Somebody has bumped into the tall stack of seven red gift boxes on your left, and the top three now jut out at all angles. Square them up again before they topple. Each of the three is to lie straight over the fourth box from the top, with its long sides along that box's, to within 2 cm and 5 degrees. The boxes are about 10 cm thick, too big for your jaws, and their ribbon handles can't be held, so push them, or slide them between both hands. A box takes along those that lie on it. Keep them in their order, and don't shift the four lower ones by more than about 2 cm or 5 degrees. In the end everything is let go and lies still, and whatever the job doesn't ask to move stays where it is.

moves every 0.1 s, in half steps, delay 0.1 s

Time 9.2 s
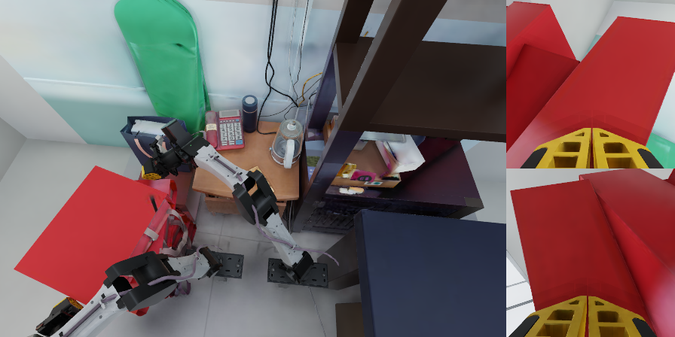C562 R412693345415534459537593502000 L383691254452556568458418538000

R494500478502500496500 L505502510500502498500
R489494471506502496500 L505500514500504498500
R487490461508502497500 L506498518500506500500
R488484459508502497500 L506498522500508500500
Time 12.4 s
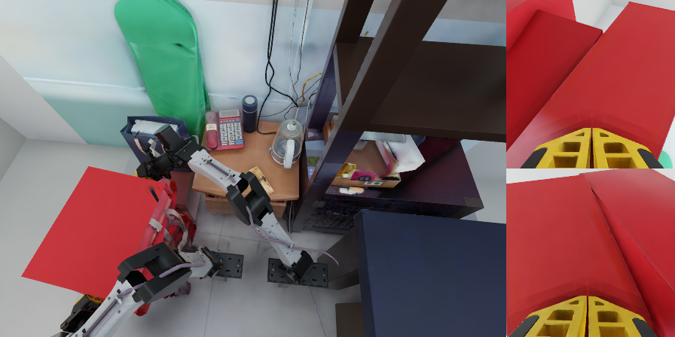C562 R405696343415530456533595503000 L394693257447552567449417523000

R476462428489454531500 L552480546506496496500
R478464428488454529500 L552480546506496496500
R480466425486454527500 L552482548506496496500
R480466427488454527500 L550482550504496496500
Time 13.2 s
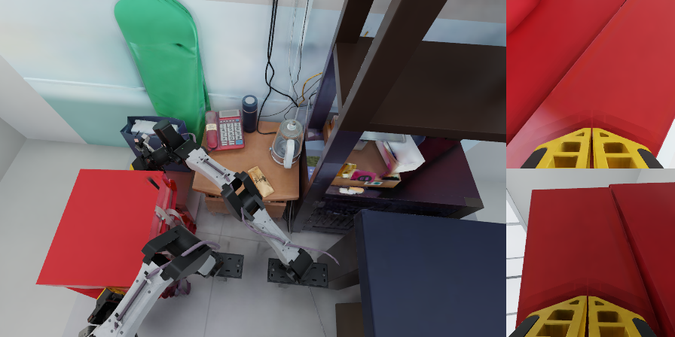C562 R399694347416515448514599506000 L407693261441552562443419513000

R493474420487458513500 L528484542506500497500
R495476418489458513500 L525484540
R495476418491458513500 L523484540504502498500
R495476420493458515500 L526484542
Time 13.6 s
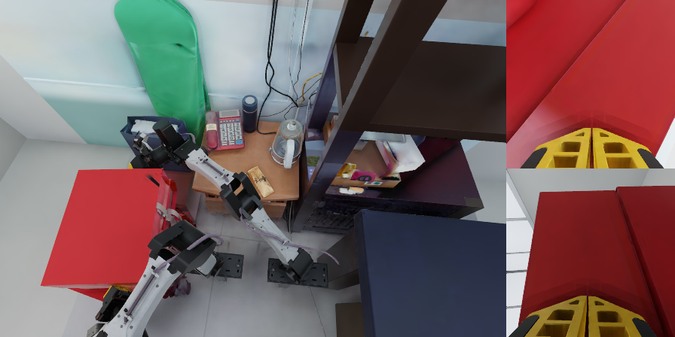C562 R399694348417512446511599505000 L410693262439551561442419510000

R495476420493458515500 L526484542504502498500
R497478418493460513500 L519486538
R499478416493462511500 L513486535502506500500
R501480416493462509500 L511486533504506500500
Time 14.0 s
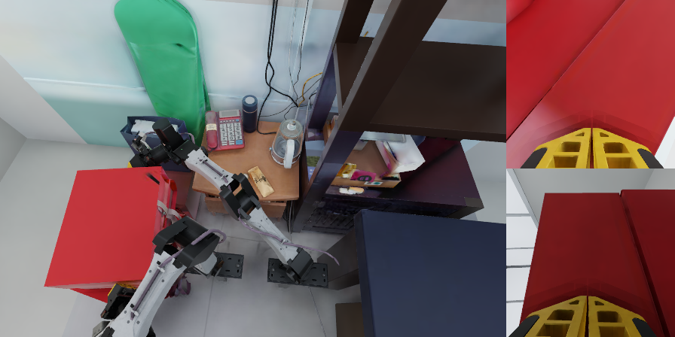C562 R398693349418509444507600505000 L412693263438551560441420508000

R501482414493462507500 L511486533504506500500
R501484416493462507500 L509486533502506500500
R501482416493462507500 L509486533502508500500
R501484416493462507500 L509486533502508500500
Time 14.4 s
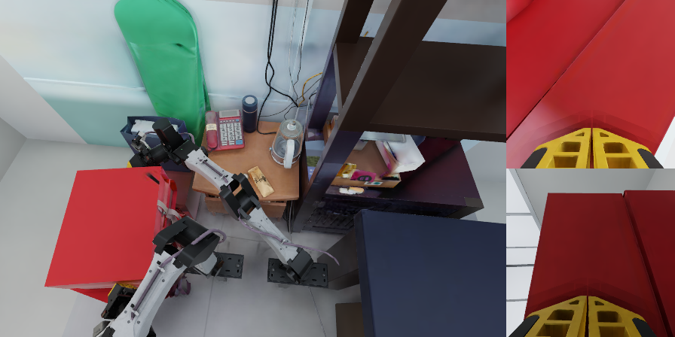C562 R398693349418508444507600505000 L412692263438551560441420508000

R501482416493462507500 L509486533502508500500
R501482416493464507500 L509486533502508500500
R502486426494468504500 L508488527502506500500
R501490438494472504500 L506490524
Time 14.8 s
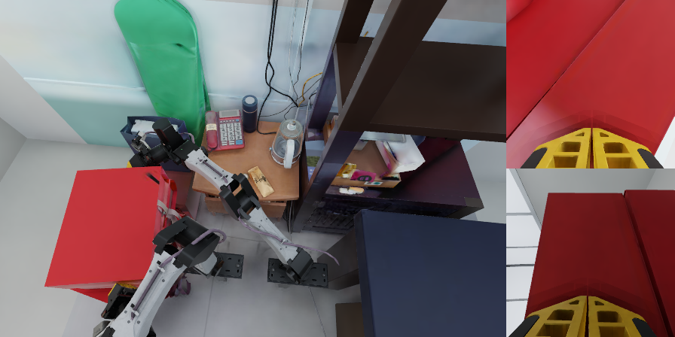C562 R398693349418508444506600505000 L412692263439551560440420508000

R499494468498486504500 L503494512500504500500
R500500496502498502500 L500500502500500500500
R499504494
R497504508498500500500 L501500490498498500500
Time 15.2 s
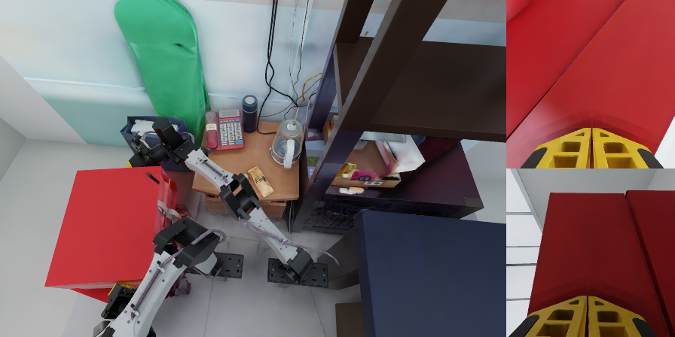C562 R398692349418508444506600505000 L412693263438551560440420507000

R496502522498502504500 L500500476494494501500
R501504530496504502500 L499506470494494501500
R507512536494508497500 L498508472496496500500
R517512533496510494500 L494514480500500498500
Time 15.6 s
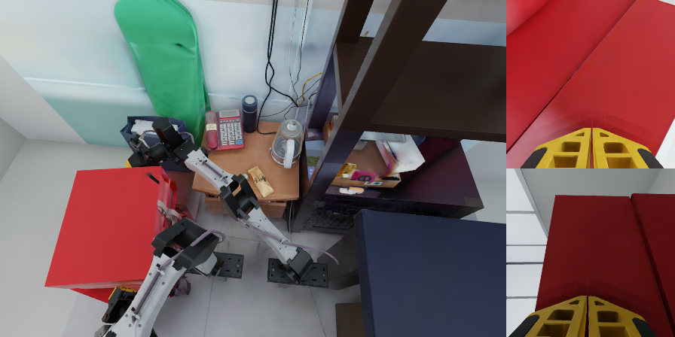C562 R397692349418506443505600504000 L412694260437551558440420505000

R527510538497512494500 L491518487500504498500
R535508539497514490500 L489520491502506500500
R541478539504516496500 L489522493502506500500
R545454534512518501500 L490522497502508500500
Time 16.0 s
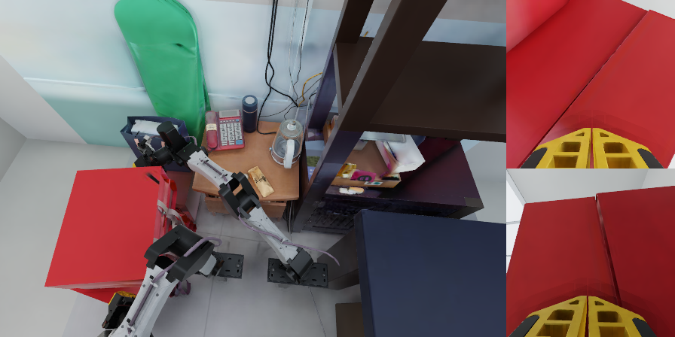C562 R399700351417509445513599497000 L411697258437551559438421502000

R545448532514518501500 L490522501502508500500
R545456532516520501500 L490524503504508502500
R545472532514520499500 L488526505504510502500
R549484532512520497500 L487526509506510501500
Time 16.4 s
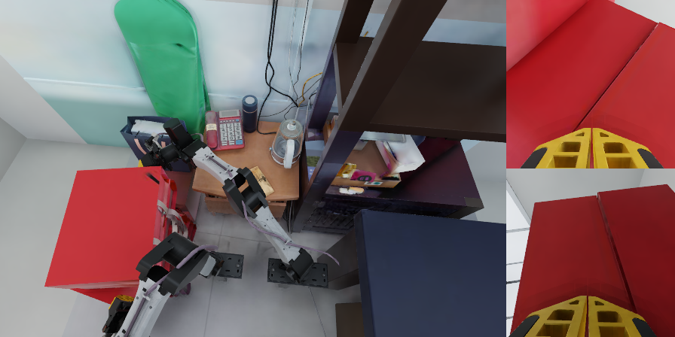C562 R406697353414513450517599496000 L410703256439549562437422500000

R549488530512520497500 L487524513506510501500
R551488530514522497500 L487524515506510501500
R553488528514522497500 L487524515506510501500
R554496523512520495500 L487526517506512501500
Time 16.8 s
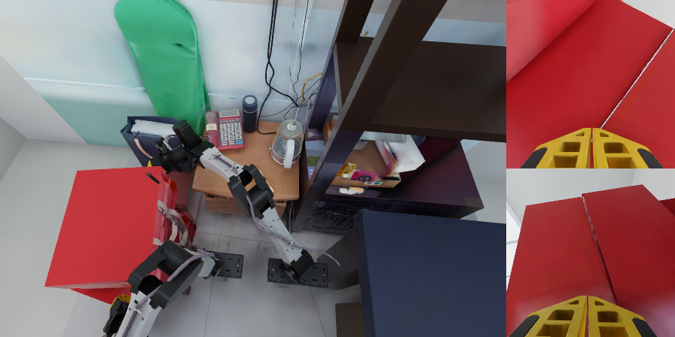C562 R413701354412517456522598495000 L408707257441547566437423498000

R554506521510516495500 L487526517508512501500
R546530518504510496500 L487524517506510503500
R535550515500506498500 L487520517504510504500
R527540512 L491512515502508504500
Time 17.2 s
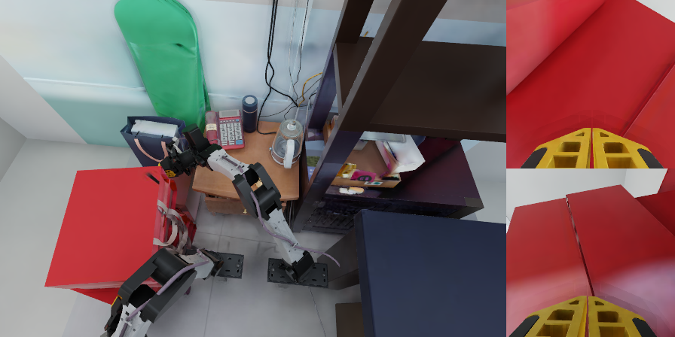C562 R419706354411520459525597493000 L407711258443544570436423496000

R512546501496498500500 L491510515502508504500
R502552496492492501500 L491512515502508504500
R500550496492492501500 L493510515502508502500
R499548494492490497500 L494504519500506502500
